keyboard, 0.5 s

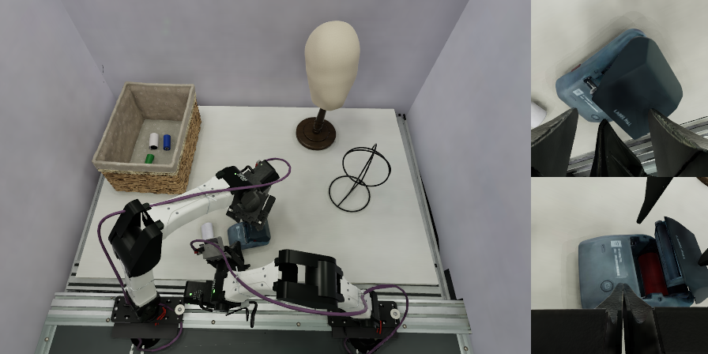R -83 934 319, 5 20 98, 90 -44 4, 0. L -45 897 374, 13 97 20, 91 -3 -42, 63. Camera 991, 0 86 51, 100 0 0

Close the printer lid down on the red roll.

L> a1 f16 s5 e20 j3 z9
